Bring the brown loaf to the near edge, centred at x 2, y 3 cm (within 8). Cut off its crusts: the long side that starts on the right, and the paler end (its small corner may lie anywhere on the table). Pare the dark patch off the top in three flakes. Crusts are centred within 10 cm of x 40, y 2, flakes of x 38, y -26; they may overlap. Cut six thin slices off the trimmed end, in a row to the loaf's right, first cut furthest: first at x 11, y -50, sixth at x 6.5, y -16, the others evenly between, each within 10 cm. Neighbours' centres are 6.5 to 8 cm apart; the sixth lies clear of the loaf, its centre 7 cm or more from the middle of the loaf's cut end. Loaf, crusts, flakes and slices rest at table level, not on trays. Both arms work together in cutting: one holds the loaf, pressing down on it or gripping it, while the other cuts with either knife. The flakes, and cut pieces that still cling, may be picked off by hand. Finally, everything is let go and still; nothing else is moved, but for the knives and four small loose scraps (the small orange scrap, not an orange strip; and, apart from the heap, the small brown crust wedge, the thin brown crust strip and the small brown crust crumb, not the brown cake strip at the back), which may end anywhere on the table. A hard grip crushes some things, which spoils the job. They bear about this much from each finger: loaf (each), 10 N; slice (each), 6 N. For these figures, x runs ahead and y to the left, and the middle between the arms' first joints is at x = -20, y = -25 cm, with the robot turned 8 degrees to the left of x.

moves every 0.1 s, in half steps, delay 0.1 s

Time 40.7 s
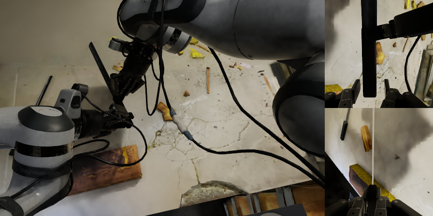C564 R459659332450569448562571535017e556553283 L471656315562570535562429533052e436527210

R499496504 L475480478
R499496504 L454472467495502503460
R499496504 L439466457495506505460
R499496504 L413476446496526518460
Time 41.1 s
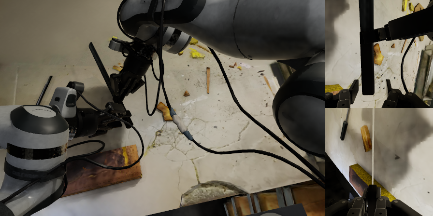C564 R459659332450569448562571535017e556553283 L468653314561570536563429532043e435526206

R500496502 L392490437496546530466
R500496502 L378506435497560538481
R500496502 L371518436496564542489
R519498491507490493490 L377526443496568546500
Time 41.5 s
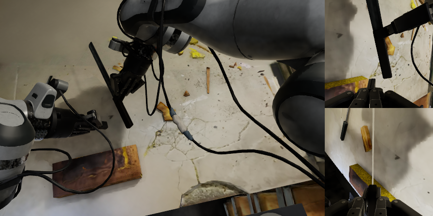C564 R459659332450569448562571535017e556553283 L451650305555581520581442511000e433526198

R539502479516482486490 L380530449498570546500
R568508461527468477490 L388534450498572546500
R590512444537458469490 L394538449498574544500
R606512434543452465490 L402544446502578531500
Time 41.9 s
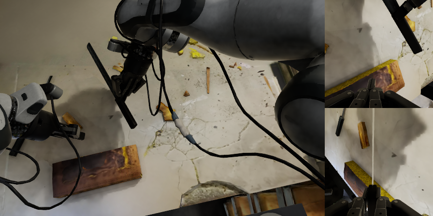C564 R464660330460576449562563546017e556550280 L435654297539592505590463478000e433526197

R614510431545450464490 L411548443504582517500
R621510428545450464490 L418558438503586506500
R629512427545450464490 L420570435501586504500
R631514425545448464490 L429578432499586504500
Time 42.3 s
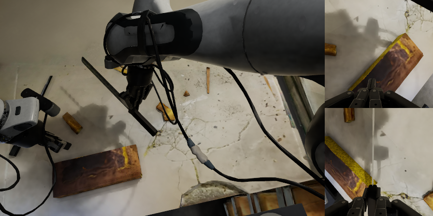C564 R475662322482589458558544569017e556543271 L427657291534594499578471444000e432526197

R631514425545448464490 L435582433499588504500
R619512425545448466490 L438584433499584504500
R609510426547450466490 L440584435501580504500
R592508430540448473490 L448576449499564504500
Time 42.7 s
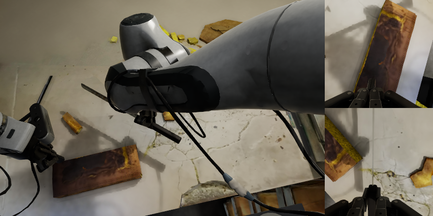C564 R490665311507597476542519589017e560536258 L420665283531594489546475415000e430526202

R578506432533444480490 L457568458497552504500
R563506434522438489490 L466562471495532505500
R553506437515432496490 L470560480493520507500
R537508434510428499490 L474558484493512507500
